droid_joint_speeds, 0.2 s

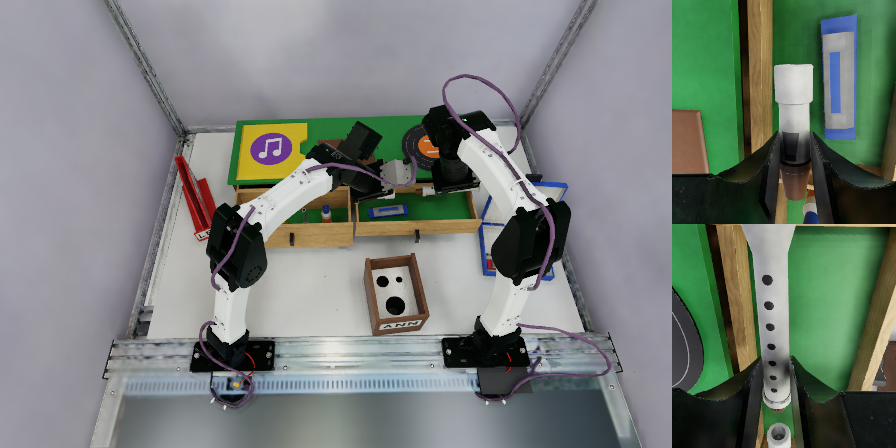R joints 18 105 105 -84 20 108, 363 -218 178, 16 -30 -94, -99 -1 -17, 21. L joints -42 114 107 -47 15 45, 359 -48 169, 23 -58 -78, -97 -4 -25, 24. Camera -178 35 956, 50 1 -87, -1 -100 -2

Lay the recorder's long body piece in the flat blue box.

[-0.04, -0.04, -0.02, 0.01, -0.01, -0.06, 0.84, 0.00, -0.04, -0.05, 0.05, -0.03, 0.02, 0.80]
